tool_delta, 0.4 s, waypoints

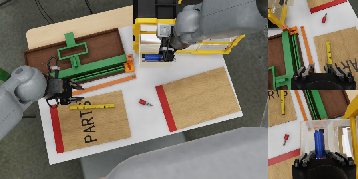R 94 1041 347, -21 98 1, 1 0 100, 24. L -192 1078 217, 41 91 10, 0 11 -99, 31. Camera 1197, 0 98 21, 100 0 0

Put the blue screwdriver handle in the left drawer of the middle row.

R500500500500500500476 L419541526490496491498
